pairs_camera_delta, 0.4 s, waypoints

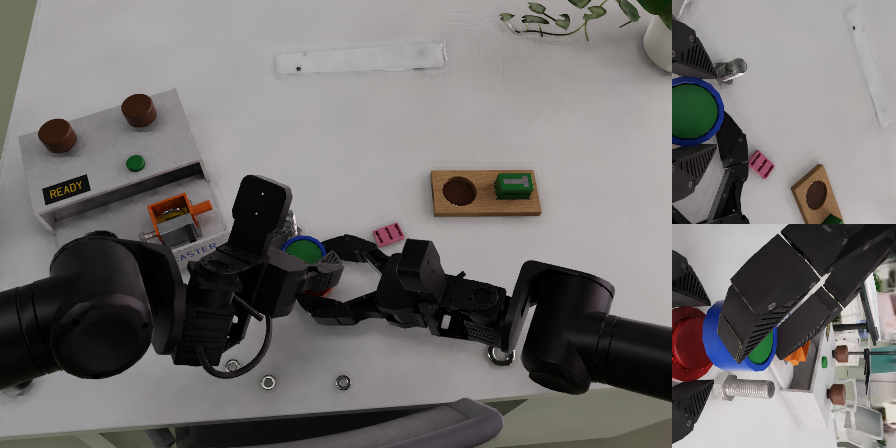R -37 71 811, -87 -11 48, 35 -83 44, 70. L -40 36 755, 26 -14 95, 91 38 -19, 62. Camera 767, 0 -47 -88

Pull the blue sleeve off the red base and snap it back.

R: position x=-2 y=+1 z=-1 rotation rx=-0.1 ry=+0.0 rz=-0.1 grip=-41 | L: position x=+5 y=-5 z=-6 rotation rx=+0.8 ry=+0.7 rz=+0.0 grip=-41
